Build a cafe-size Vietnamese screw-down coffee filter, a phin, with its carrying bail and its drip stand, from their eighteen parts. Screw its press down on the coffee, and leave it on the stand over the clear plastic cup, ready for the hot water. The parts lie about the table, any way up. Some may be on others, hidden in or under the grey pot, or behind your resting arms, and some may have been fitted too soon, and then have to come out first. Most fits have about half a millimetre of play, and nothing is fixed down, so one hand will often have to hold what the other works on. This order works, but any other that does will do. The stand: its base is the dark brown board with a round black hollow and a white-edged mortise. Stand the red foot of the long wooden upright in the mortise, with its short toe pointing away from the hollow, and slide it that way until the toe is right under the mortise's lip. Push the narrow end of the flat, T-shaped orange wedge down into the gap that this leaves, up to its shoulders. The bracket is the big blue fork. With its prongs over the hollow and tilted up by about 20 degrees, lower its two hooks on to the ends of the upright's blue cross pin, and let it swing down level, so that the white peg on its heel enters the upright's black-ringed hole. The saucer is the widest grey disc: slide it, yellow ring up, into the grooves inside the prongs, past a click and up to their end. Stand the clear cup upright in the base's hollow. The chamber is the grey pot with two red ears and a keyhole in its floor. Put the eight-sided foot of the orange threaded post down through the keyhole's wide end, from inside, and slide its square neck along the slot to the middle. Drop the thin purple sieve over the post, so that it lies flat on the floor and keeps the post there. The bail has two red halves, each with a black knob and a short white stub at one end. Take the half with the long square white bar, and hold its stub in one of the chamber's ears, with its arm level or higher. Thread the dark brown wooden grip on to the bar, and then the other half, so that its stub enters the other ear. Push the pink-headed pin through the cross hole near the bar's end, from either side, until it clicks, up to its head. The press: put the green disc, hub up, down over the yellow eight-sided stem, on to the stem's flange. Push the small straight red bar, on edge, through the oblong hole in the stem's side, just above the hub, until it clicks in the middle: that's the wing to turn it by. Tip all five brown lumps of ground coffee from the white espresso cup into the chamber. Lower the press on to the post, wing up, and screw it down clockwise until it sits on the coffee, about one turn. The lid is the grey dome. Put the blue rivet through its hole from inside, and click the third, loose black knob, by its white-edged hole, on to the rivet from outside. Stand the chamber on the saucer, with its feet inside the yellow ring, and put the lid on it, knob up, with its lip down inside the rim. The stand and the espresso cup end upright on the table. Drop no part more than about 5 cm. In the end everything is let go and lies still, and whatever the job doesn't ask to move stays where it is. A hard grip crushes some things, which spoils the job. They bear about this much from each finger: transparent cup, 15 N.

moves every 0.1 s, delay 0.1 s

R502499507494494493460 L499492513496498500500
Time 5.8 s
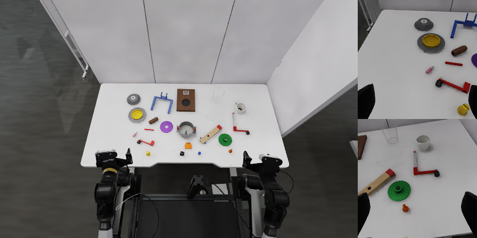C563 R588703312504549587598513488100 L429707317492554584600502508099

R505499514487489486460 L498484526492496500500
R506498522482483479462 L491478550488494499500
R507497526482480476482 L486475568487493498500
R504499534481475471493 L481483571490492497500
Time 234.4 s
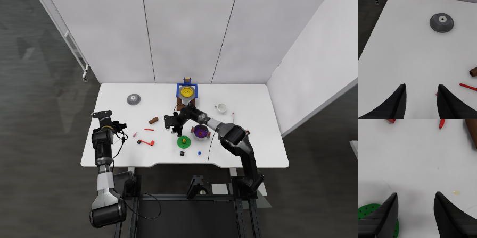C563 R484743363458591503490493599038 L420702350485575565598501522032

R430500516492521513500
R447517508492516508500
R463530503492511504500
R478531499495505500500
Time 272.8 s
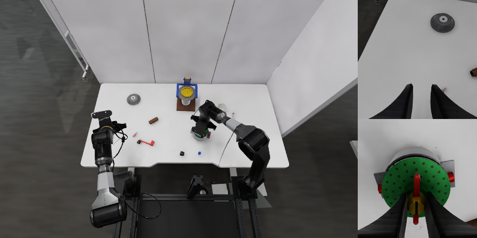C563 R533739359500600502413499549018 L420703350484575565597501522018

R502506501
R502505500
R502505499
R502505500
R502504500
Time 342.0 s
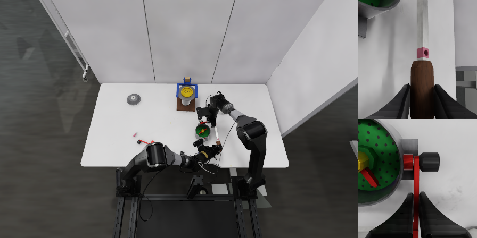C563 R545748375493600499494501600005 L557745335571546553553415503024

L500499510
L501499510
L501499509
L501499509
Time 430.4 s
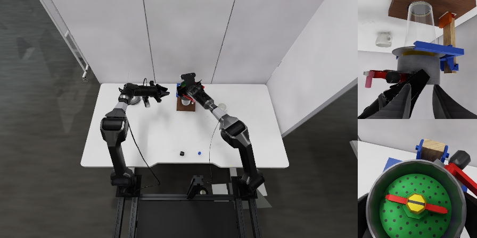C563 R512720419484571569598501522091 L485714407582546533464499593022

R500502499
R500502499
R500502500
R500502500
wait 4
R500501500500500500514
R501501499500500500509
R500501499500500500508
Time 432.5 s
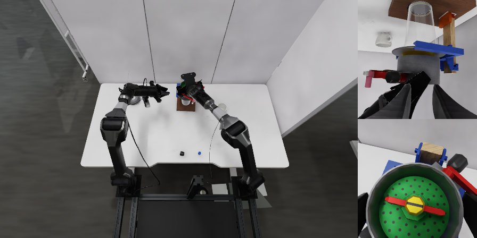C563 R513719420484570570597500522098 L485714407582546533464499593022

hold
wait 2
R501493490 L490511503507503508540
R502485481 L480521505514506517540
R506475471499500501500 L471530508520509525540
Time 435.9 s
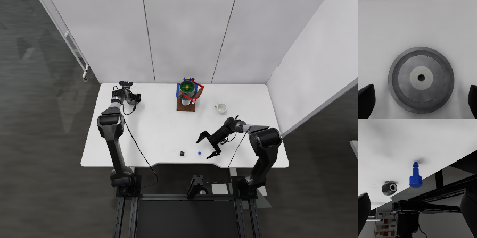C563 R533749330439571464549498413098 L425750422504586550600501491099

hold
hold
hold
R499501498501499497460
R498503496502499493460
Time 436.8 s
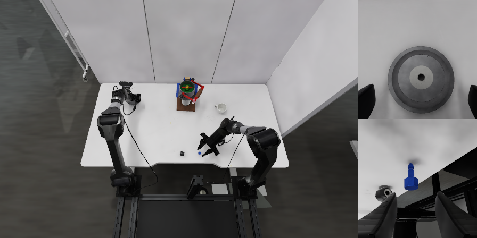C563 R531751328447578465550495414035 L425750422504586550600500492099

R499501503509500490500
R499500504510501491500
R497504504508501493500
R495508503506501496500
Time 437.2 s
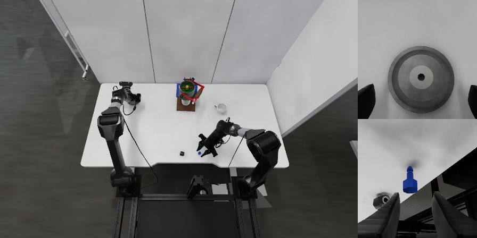C563 R529752327455584470550496414034 L425750422504586550600500492099

R495510501504501497500
R496512500503500498500
R497509501
R499504502
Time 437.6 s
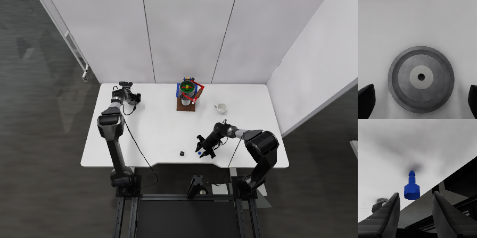C563 R528755327458586472551497414034 L425750422504586550600500492099

R499501503
R500501503
R500500503
R500500503
R500500503
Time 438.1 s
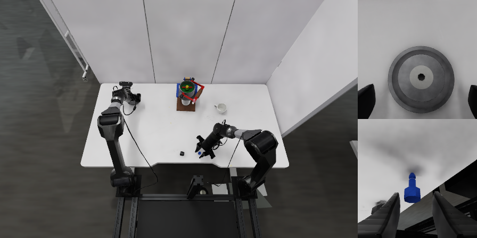C563 R528755327458586473550497414034 L425750422504586550600500492099

R500500502
R500500503
R501500503501501500500
R501500503
R501500502
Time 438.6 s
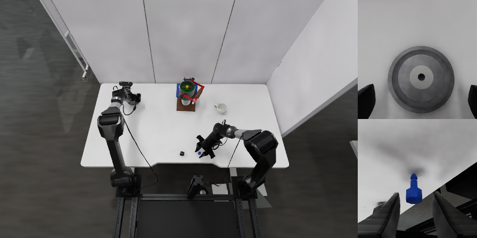C563 R528756327458587474550498413034 L425750422504586550600500492099

hold
hold
R500499501500500501465
R500499501500500501466
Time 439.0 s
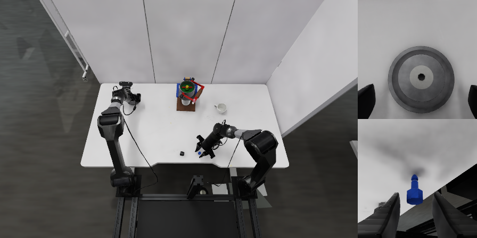C563 R528756327458587474550498413020 L425750422504586550600500492099

R500499501500500500480
R500500500500501500485
R500500500500501500485
R500500500500500500485
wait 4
L502507504
L504514509500501499500
L503520513
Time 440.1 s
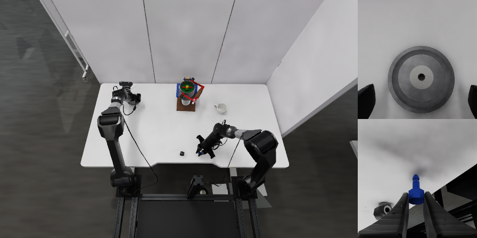C563 R528756327457587474550499413015 L425752422504587550600500492099

L502523515
L502520515
L503516515
L503509512
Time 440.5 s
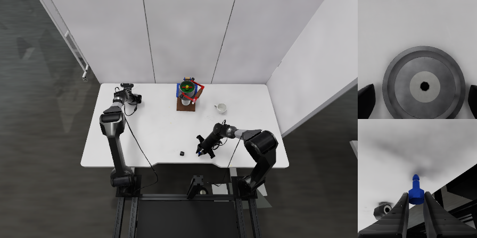C563 R528756327457587474550499413015 L424759425504587549600500492099

L504503508
L504502505
L505502503
L505502503
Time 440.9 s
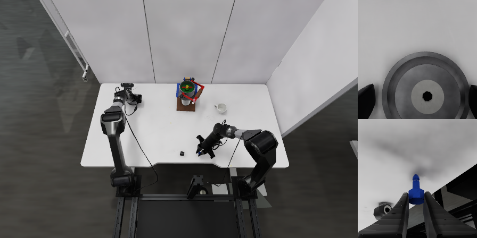C563 R528756328457587474550499413015 L424760427504587550600500492099

L505502503
L504502503
L503502501
L502502500
L501502500
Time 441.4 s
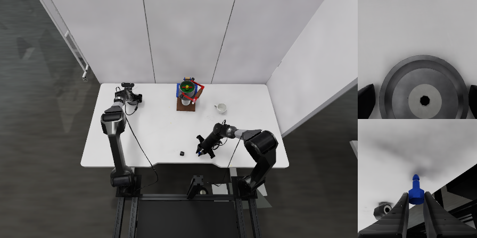C563 R528756328457587474550499413015 L425760427504586550600500492099

hold
hold
hold
hold
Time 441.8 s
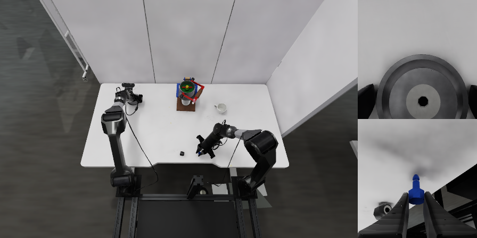C563 R528756328457587474550499413015 L425761427505587550600500491099

L499498500
L499498500
L499498500
L499498500
L499498500
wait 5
L499499499500500500460
L499499500500500500460
L500499500500500500460
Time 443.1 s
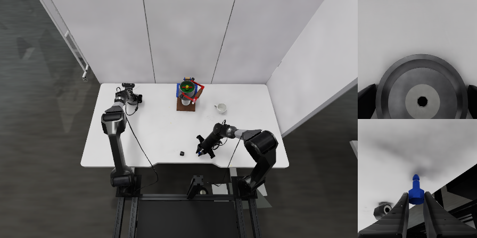C563 R528756328457587474550499413015 L425761427505587550600500491094

L500499500500500500460
L500499500500500500460
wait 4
R500487500
R500473500 L500500499
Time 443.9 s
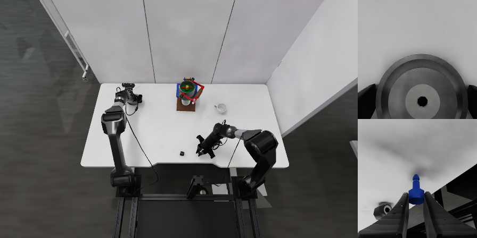C563 R528755327457587474550499413015 L425761427505587550600500491094

R502464521515495500490
R504460543531490500490
R505459563545487500490
R505456574552486500490
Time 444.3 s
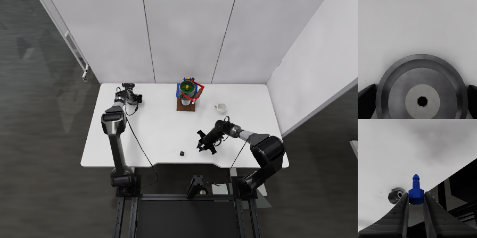C563 R529744337458591492555518418015 L425761427505587550600500491094

R504449577555485499490
R503442575555485498490
R502435570554485497490 L500487500
R501430566554485495490 L500474500
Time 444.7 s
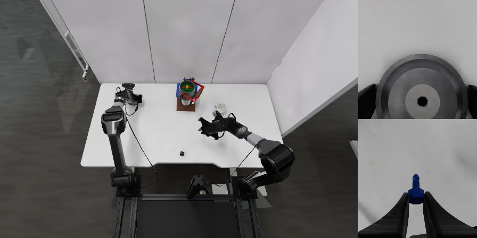C563 R531729360458583535567555450015 L425760427505587550600500491094

R500427560555484492490 L517461492498496492490
R499427557556484489490 L532452486497492484490
R495432551556483485490 L550451479494489476490
R491437546555482482490 L563455473492488471490
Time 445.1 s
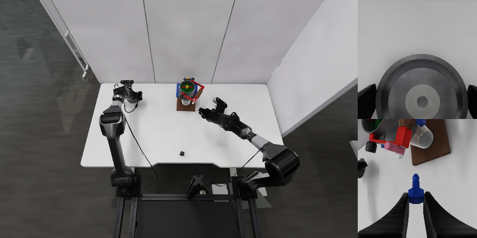C563 R530710377456559568578562497015 L432746423512587548599487498094

R484448537553481480490 L569461467489488469490
R477458531551479477490 L570464464487489468490
R468475521549477476490 L569463462486490469490
R462487513548475475490 L567461461486492469490
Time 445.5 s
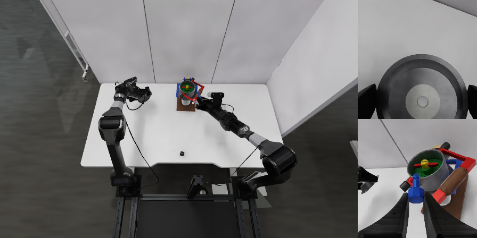C563 R525698388449529581585531542015 L453732412535585540589457515094

R455502501546471477490 L565459459485493470490
R452517490543469478490 L564459458485495471490
R456526480535471482490 L562458456484497472490
R462528475529473486490 L561458454484498473490
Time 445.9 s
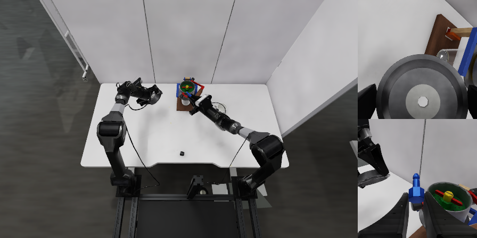C563 R510703387429511569568485572015 L472718400557576531570435530094

R471525475522478491490 L555461456484499476490
R476522476518481494490 L550464458485500478490
R485513483511487497490 L541476467488501483490
R492505490507493499490 L535486474491501488490
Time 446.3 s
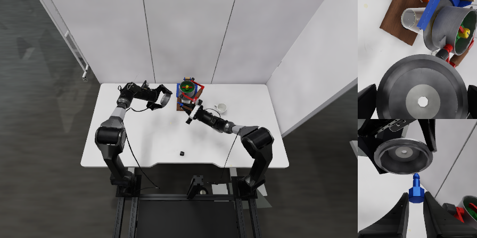C563 R502712380416506554549465580015 L487705387573565522553426541094

R497500495503497500490 L528497483494501493490
R499498497 L524503489497501496490
R499499498 L515503495
R499499498 L509502499
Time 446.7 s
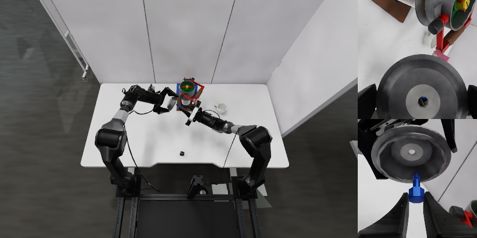C563 R502712380415506553547464580015 L494705381577562517550426544094

R499499498 L504500501
L503499501
L503499501
L504499501
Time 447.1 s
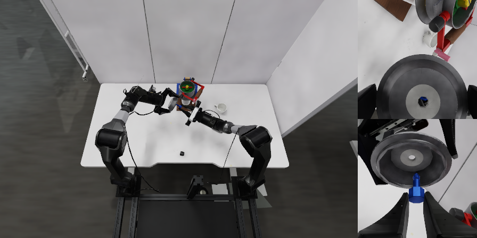C563 R502711379415504552547463580015 L495706381577562517550425544094

L503499501
L502500501
hold
hold
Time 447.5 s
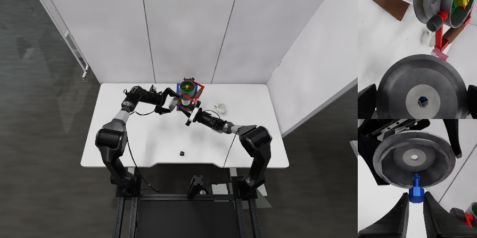C563 R502711379415505552547463580015 L495705382577561518549425544094

hold
L506504499500500501490
L513507497500501502490
L514508496
L512509496
L506509498
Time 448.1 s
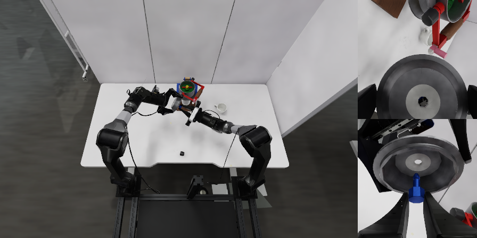C563 R502711379415505552547463580015 L500706380577561518550424542094

L502507500
L499506501
L498506501
L498506500
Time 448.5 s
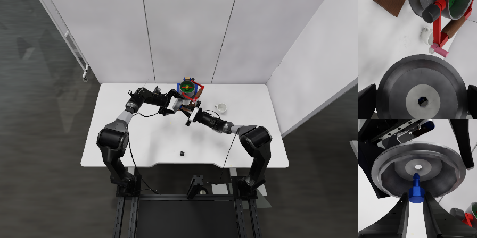C563 R502711379415505552547463580015 L501706380577561518550425542094

L498505500
L499505500
L499503500
L499502500
hold
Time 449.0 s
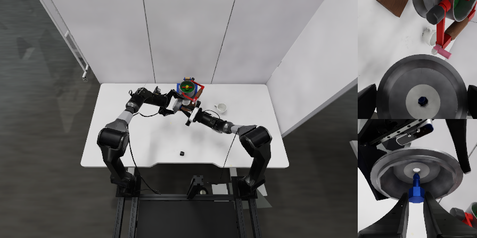C563 R502711379415505552547463580015 L500707380576562517551426543094

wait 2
L499500501
L499501501
L500501501
L501500500
L504501499
L506502499
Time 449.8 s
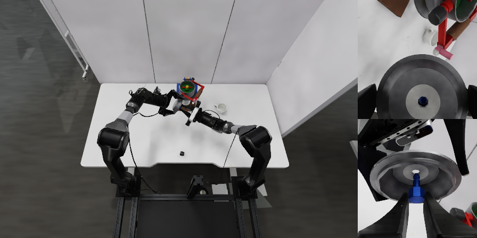C563 R502711379415505552547463580015 L500708380576562517551426544094

L508503498
L509503497
L509503497
L509503497
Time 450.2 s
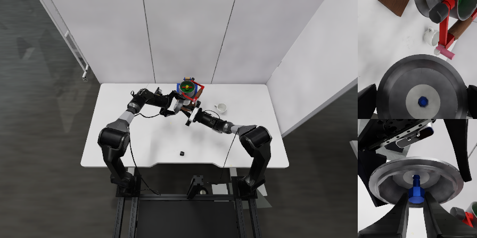C563 R502712379415505552547463580015 L502709380576563518551426543094

L510502497
L510502497
L506501498
L503499500
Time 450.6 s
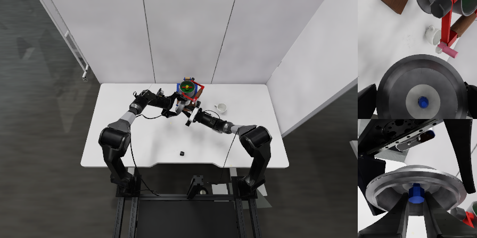C563 R502712379415505552547463580015 L505710379576563517552426543094

hold
hold
hold
hold
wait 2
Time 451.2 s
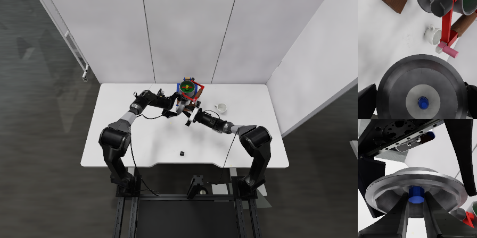C563 R502712379415505552547463580015 L505710379576563517551426543094

hold
hold
L500499500500500499514
L500499500500500499506
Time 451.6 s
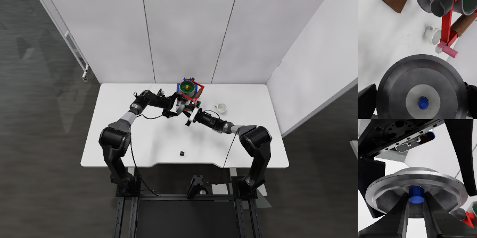C563 R502712379415505552547463580015 L505710379576563517551426544094

L500499500500500499506
hold
hold
hold
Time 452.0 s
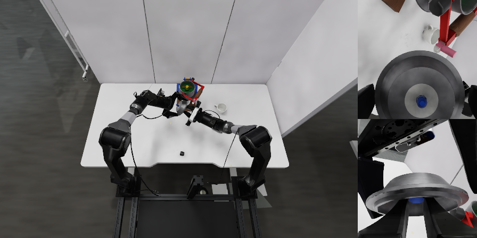C563 R502712379415505552547463580015 L505710379577562517550425544099

hold
hold
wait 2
R510497489499499500490
R520494478497499499490 L500499500
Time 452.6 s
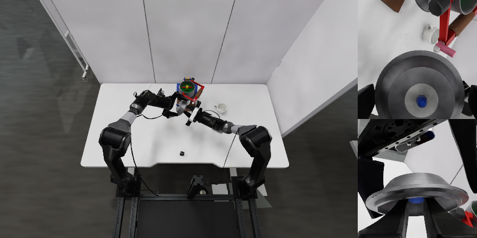C563 R502712379415505552547463580015 L505710379577562517550425544099

R533490463496499499490 L491492497
R541486453496498499490 L481484495
R539480470499499500490 L477488484494498503500
R534475489501500502490 L478497473487496505500
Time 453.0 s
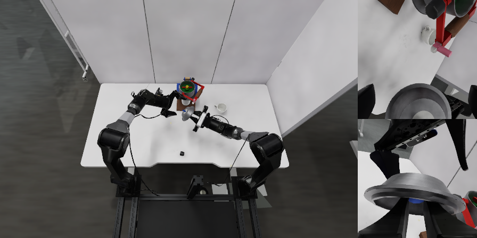C563 R514708367414509550545465582015 L501706379577561519549425544099

R521478507503501502490 L492524459476491510500
R512482515503502503490 L505546449469488514500
R504487512503501502490 L512559444467484518500
R501489508502500502490 L513562443469482520500
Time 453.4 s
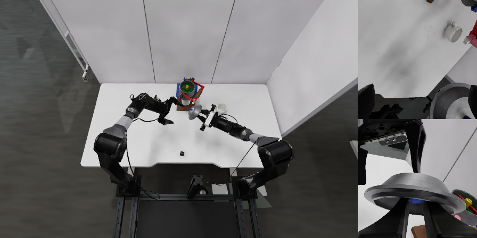C563 R519703369415507552546462580015 L501717364566575506552449569099

R500494504 L509560446475480522500
R500497502 L507558446479479522500
R500497502 L503555448484479522500
R500497502 L500552449487479521500
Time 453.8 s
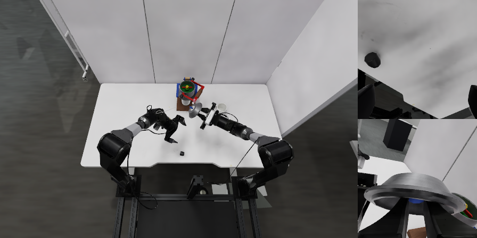C563 R519702370415506552546462580015 L503735345546589496543482588099

R500497502 L498546457492482518500
R500498501 L497541463495485515500
L499533477498490510500
L501528487499494506500
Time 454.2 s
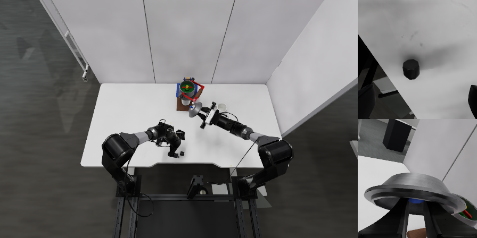C563 R519701370415505552546463580015 L503748331530595495529496596099

L501518495500498503500
L500511498
L499506499
L499505498
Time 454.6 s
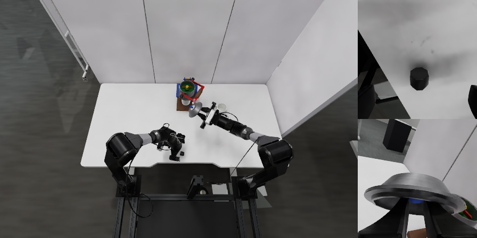C563 R519701370415505552546463580015 L503751331529596496528496596099

L498505498
L498504498
L499503499
hold
